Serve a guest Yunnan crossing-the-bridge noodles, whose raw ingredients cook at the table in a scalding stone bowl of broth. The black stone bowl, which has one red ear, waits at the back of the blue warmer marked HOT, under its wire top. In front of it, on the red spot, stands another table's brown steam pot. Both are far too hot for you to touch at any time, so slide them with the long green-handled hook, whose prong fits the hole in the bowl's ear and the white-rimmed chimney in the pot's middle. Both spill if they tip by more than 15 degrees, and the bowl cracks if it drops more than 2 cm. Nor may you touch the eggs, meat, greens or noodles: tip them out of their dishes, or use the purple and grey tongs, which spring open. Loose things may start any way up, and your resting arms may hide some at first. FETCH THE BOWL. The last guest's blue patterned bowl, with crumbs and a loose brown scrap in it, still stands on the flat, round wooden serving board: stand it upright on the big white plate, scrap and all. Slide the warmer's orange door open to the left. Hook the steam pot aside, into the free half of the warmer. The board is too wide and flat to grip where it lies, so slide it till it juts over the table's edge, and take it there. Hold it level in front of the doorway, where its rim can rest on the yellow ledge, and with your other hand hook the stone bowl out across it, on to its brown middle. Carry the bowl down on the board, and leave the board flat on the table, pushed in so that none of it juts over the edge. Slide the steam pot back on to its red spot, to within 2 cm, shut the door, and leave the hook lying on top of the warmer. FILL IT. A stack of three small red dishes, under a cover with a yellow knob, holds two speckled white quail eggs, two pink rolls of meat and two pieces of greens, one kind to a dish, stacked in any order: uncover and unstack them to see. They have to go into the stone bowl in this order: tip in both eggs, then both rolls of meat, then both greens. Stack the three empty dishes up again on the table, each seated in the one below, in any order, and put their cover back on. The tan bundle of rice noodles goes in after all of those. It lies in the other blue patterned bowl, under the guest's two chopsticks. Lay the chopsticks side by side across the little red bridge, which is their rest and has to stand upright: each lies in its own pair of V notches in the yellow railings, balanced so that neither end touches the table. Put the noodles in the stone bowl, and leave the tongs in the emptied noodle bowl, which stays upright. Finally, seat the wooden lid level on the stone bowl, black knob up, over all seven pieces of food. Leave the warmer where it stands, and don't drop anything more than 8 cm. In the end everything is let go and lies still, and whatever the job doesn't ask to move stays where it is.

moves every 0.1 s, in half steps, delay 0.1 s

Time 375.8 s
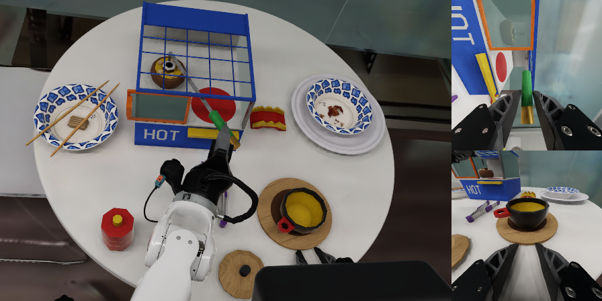C556 R584711330480543588598500522030e650626248 L533670373521500598500400500018e491667235

R502480487 L497524499
R499492496 L498526501
L498526501
L498524501
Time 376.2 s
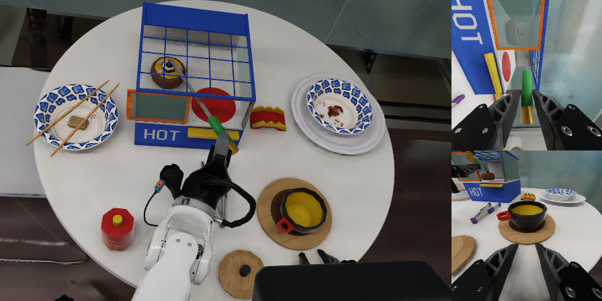C556 R584709328480544588598500522030e652623249 L533674373521500598500400500018e491667236

L503514497
L506506493
L514502474500508500490
L520500456500514500490
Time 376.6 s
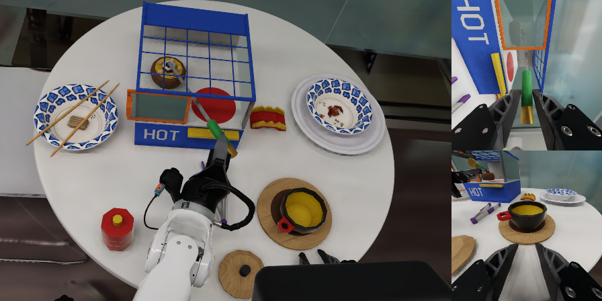C556 R584709328480544588598500522030e652623249 L533676372522500598500400500018e490667235

L520502450500516500490
L522500449500516500490
L523500451500514500490
L525500452500512500490
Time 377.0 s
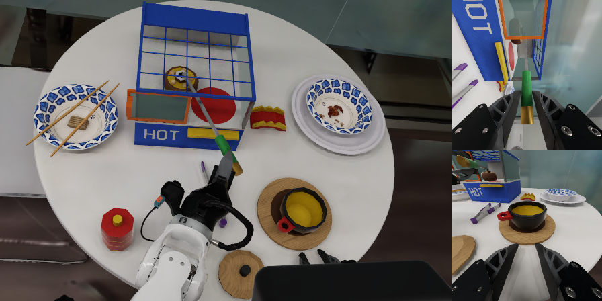C556 R584708328480543588598500522030e652623249 L537676363532500595500400499018e486666229

L530500459499512498490
L529500470499512498490
L526500478500510500490
L516500486500506500490
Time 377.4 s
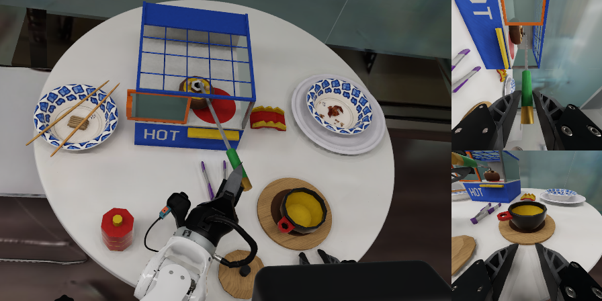C556 R584708328480543588598500522030e652623249 L542676356539499592500400499018e483665226

L517500487500506500490
L517500489500506500490
L517500489498506501490
L516500490
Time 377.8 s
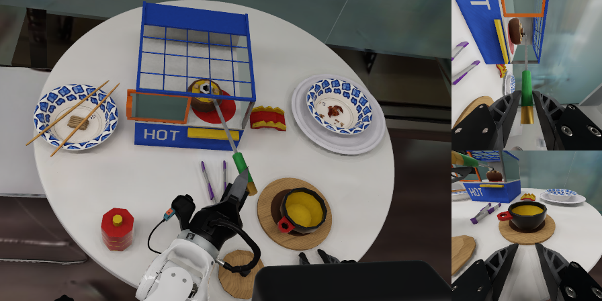C556 R584708328480543588598500522030e652623249 L545676354542500591500400500018e483665225

L514500493500504500490
L514502491500506500490
L516502492
L511500494
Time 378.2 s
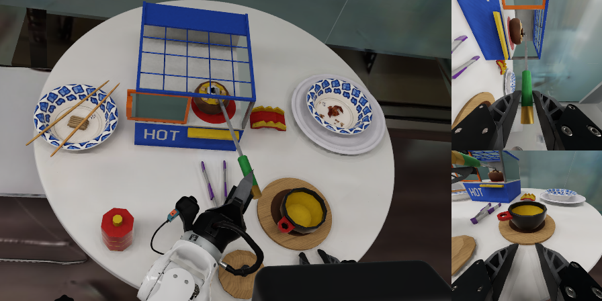C556 R584708328480543588598500522030e652623249 L547677353545500589500400500018e483665225

L508498497
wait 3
L500498500
L498496501
L496494499
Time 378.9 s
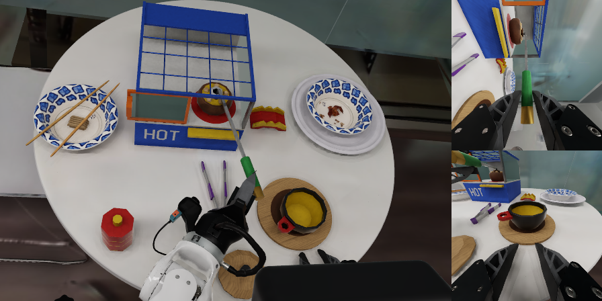C556 R584708328480543588598500522030e652623249 L548676352545500589500400500018e483665225

L494494500
L494486500
L496478499
L497472499
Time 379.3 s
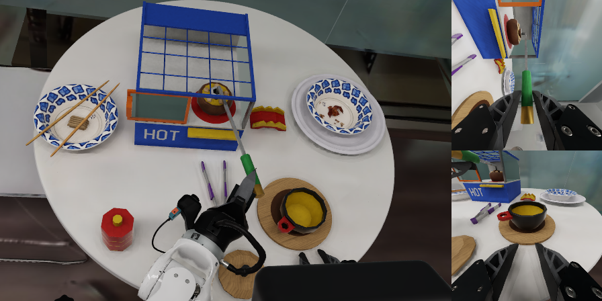C556 R584708328480543588598500522030e652623249 L548674353545500589500400500018e482665225

L497472499
L498482490
L501492478
L486500456500512500490
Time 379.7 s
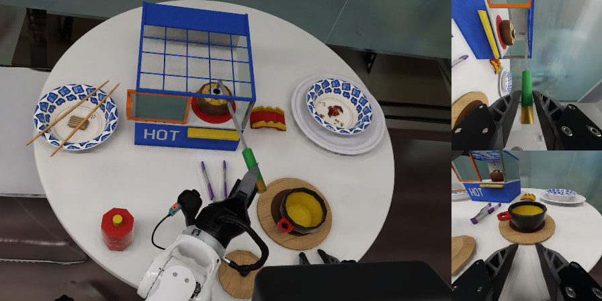C556 R584708328480543588598500522030e652623249 L547669352545500589500400500018e481664223

L472498440500522500490
L462500437498518501490
L472498436500516500490
L483498432500512500490
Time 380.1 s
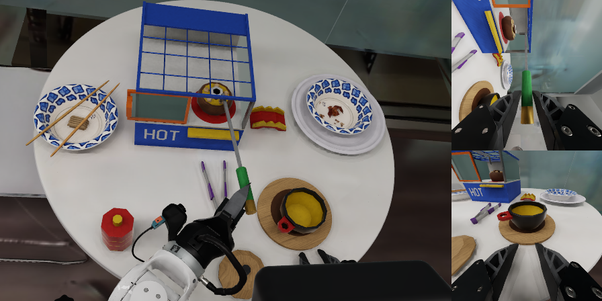C556 R584708328480543588598500522030e652623249 L543668340556500583500400500018e471660217

L487500430500508500490
L486482445507508514490
L480466463515508531490
L467452503519506534490
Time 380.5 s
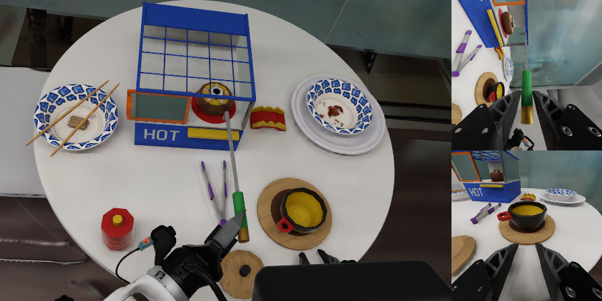C556 R584708328480543588598500522030e652623249 L540666327562501578507400496018e462653210

L460454532516506532490
L460458553514508533490
L464466560510508533490
L473476544508504523490
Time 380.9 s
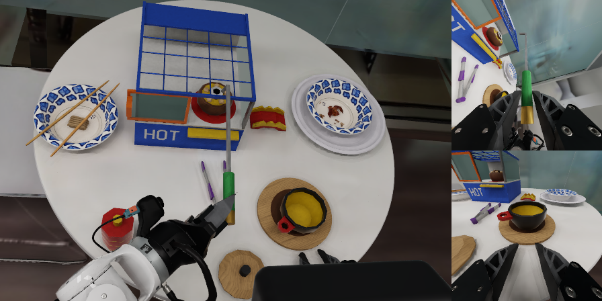C556 R584708328480543588598500522030e652623249 L533659334565510575530406486018e454653216

L476478545507504519490
L473484555504506522490
L465476568507504525490
L478486540504502516490
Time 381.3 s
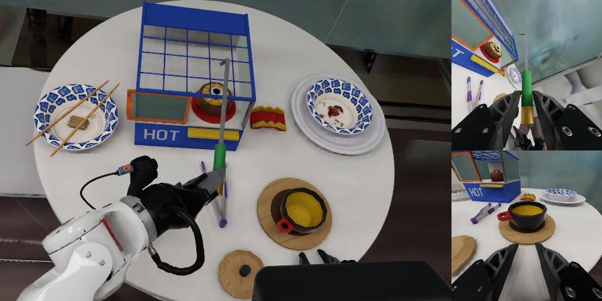C556 R584708328480543588598500522030e652623249 L528655344566518573545413481018e450656228

L479486542503502514490
L475488554502504518490
L468480569505504519490
L477488547505502513490
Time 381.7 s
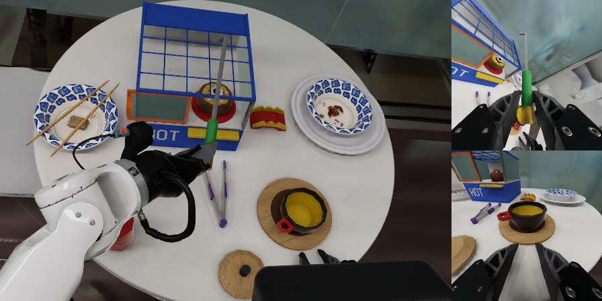C556 R584708328480543588598500522030e652623249 L524652354565525572555419478018e447657241

L477490549503502514490
L476492558502506518490
L470484569505504519490
L479492546503502514490
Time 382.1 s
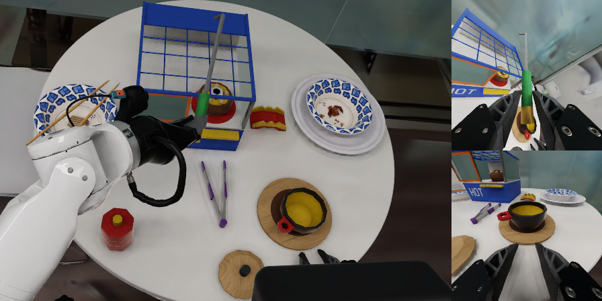C556 R584708328480543588598500522030e652623249 L519650365564530570563427474018e445656254

L480494545502504516490e475470554
L476498558502506523490e470458569
L468494569505504526490
L472498568504506528490
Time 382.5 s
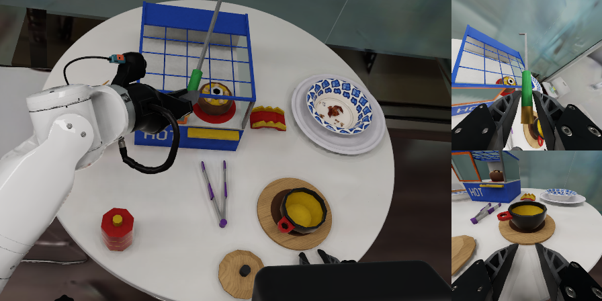C556 R584708328480543588598500522030e652623249 L514649376562537569572437470018e441650267

L472500570505508532490e481444575
L481500552504504522490e475444554
L480508539501506525490
L484514538500510534490
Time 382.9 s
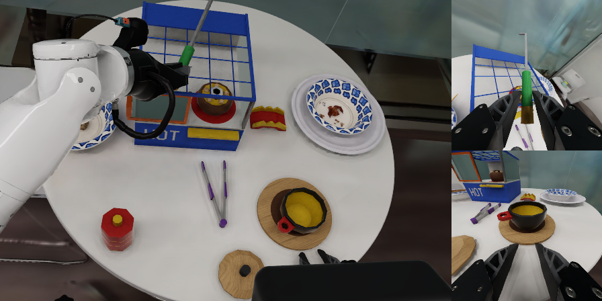C556 R584708328480543588598500522030e652623249 L510649388557547568581453465018e438640280

L484510542501510538490
L490514536500512536490e494436553
L494520530500512536490e491432546
L487526524501510538490
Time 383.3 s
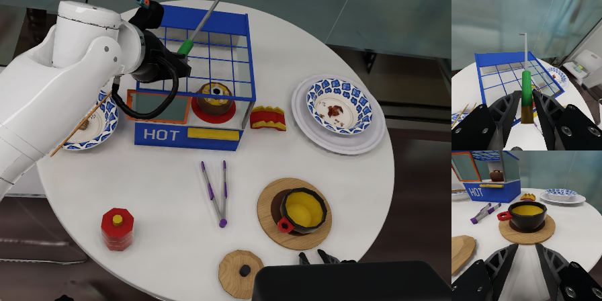C556 R584708328480543588598500522030e652623249 L508652396548560564587476457018e439631291

L495530515501512538490
L500528511500512536490
L502518506499506522490e499458522
L501514502500502506490e488464509
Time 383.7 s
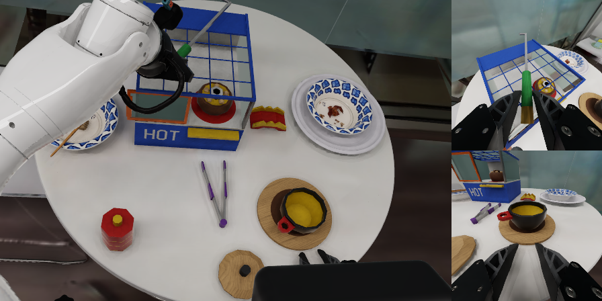C556 R584708328480543588598500522030e652623249 L507657398536571561587498450018e440623298

L490518502
L493520498
L496516501
L496520499e490476502
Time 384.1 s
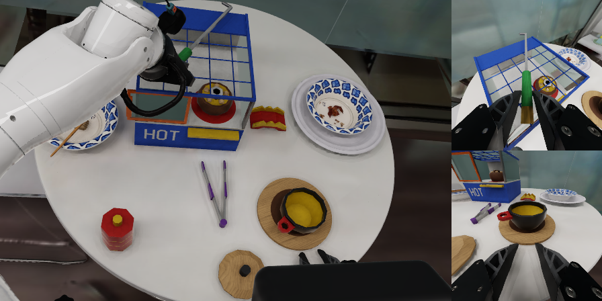C556 R584708328480543588598500522030e652623249 L507660399535571561586500450018e439619299

L497520499e488470502
L492516501
L496508499
L496502501
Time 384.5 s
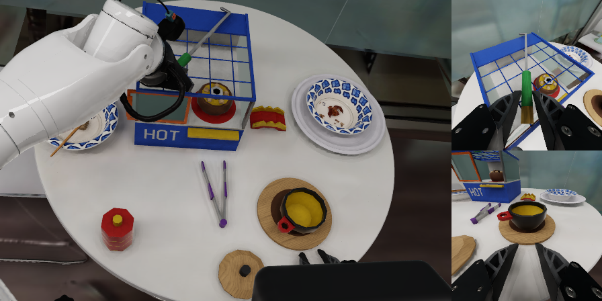C556 R584708328480543588598500522030e652623249 L507663399535571561586500450018e438616299

hold
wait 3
L498500501500498500518
L498500501500498500518
L499500498499500498515
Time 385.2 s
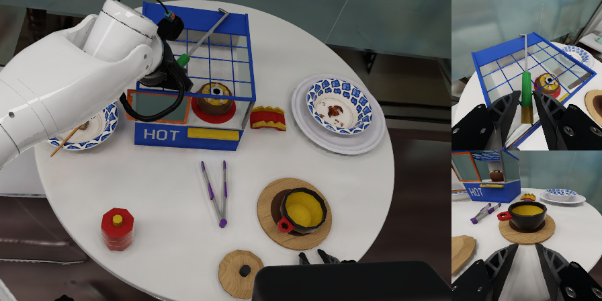C556 R584708328480543588598500522030e652623249 L506663399535571561587501450026e438616299

L501500497
hold
hold
hold
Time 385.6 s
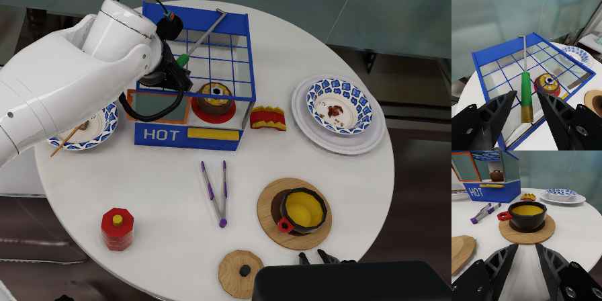C556 R584708328480543588598500522030e652623249 L506663399535571561587500450035e438616298

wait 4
L500476500
L500452500
L483438483506486500500
L465446462510474498500e456482461
L466478442509474497500e449484448
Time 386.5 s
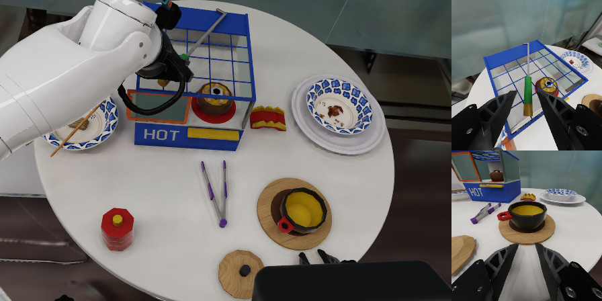C556 R584708328480543588598500522030e652623249 L504654396531570565590500457035e435615296

L467502438509474501500
L481514449504484501500
L485518452504488499500
L473522448506482498500
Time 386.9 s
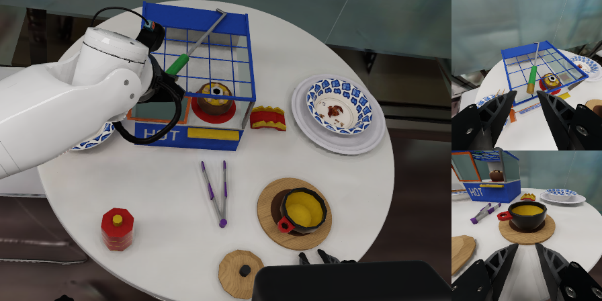C556 R584708328480543588598500522030e652623249 L497654386519566573596501473035e427614287

L475528443504482499500
L476536447506480498500
L473544450508474499500
L483536466504484501500
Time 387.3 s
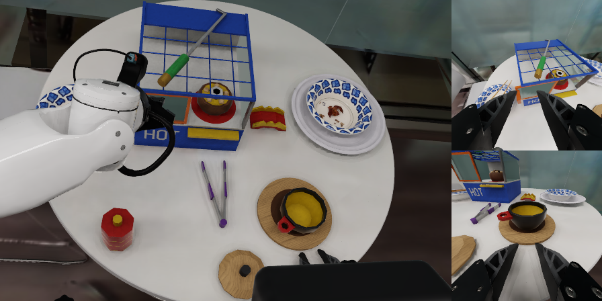C556 R584708328480543588598500522030e652623249 L490659376508561579599501490035e423616279

L492544490504484499500
L485558512508474499500
L494560517502484499500
L499540526
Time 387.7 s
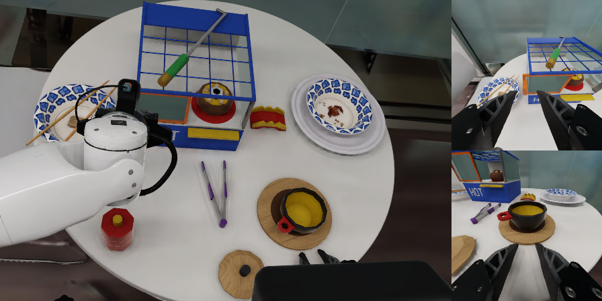C556 R584708328480543588598500522030e652623249 L488668375496557582600500504035e425621278

L495524534
L497526533
L501516521
L507506508
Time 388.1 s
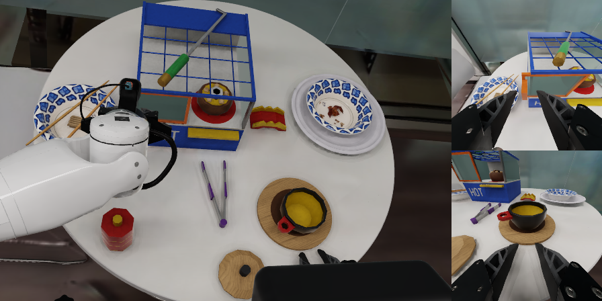C556 R584708328480543588598500522030e652623249 L487674381496558582600500506035e427624281

L511500502
L510498503
L533498503
L557500505
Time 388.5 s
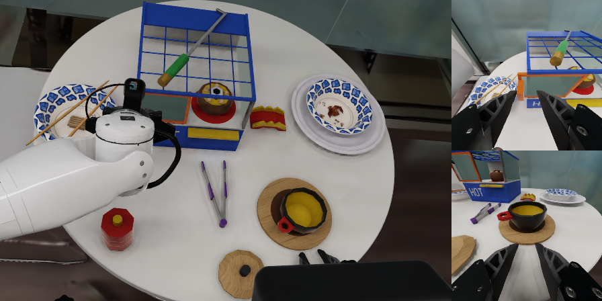C556 R584708328480543588598500522030e652623249 L489674381495558582600500506035e429625283

L572500505
L570500504
L568500505e548530532
L563500504e546528528
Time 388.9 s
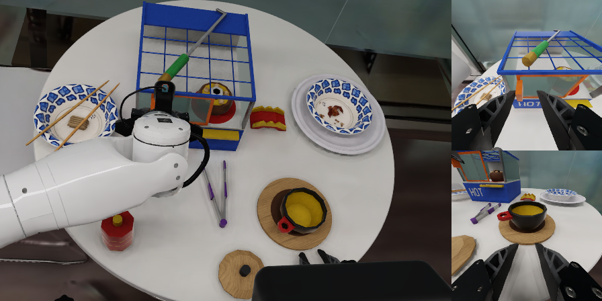C556 R584708328480543588598500522030e652623249 L502674382495558582600500506035e437629290

L542500504
L533500503
L533500503
L535500502
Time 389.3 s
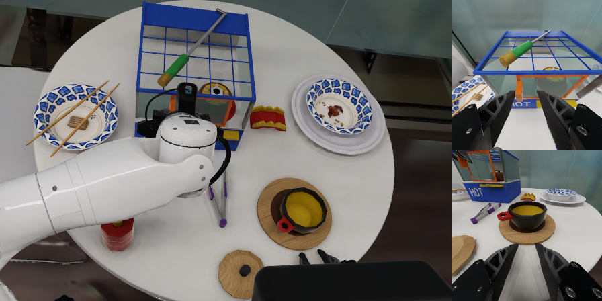C556 R584708328480543588598500522030e652623249 L511674383495558582600500506035e443633294

L529500502
L522500501
L518500502
L518500502
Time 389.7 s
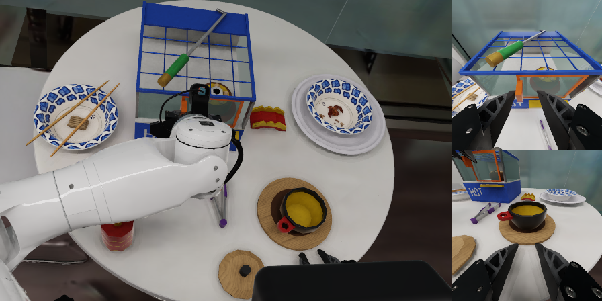C556 R584708328480543588598500522030e652623249 L516674383495558582600500506036e447634296

L518498502
L518498502
L517498500
L511498500
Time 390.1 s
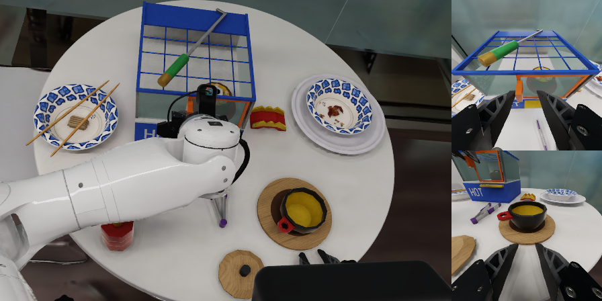C556 R584708328480543588598500522030e652623249 L518674383495558581600500506036e449635298

L506498500
L504500501
L504500501
L504498501
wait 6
L501480474
L499460445
